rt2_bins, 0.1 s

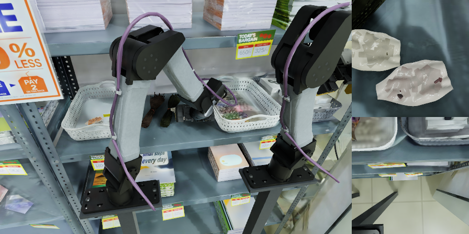R 106 -405 227, 47 -1 -88, -3 -100 -1, 93. L 311 -38 41, 76 -1 -65, -3 -100 -2, 90. Camera -348 139 521, 80 -13 -59, -16 -99 0

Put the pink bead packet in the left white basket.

0 128 128 128 128 128 128 0 128 128 128 128 128 128 4
